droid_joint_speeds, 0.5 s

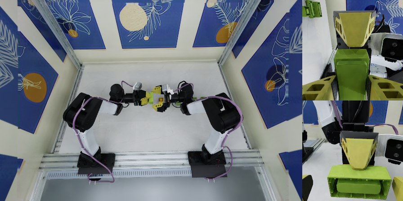R joints 22 104 40 63 -69 -1, 296 -14 179, -1 100 -1, 100 1 -1, 91. L joints -23 109 43 67 69 -90, 303 3 175, -3 -100 0, 0 0 100, 31. Camera -113 -5 851, 51 0 -86, -2 -100 -1

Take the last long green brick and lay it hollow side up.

[0.00, -0.01, 0.01, -0.05, 0.01, -0.02, 0.40, 0.00, 0.00, 0.00, 0.00, 0.00, 0.00, 0.78]
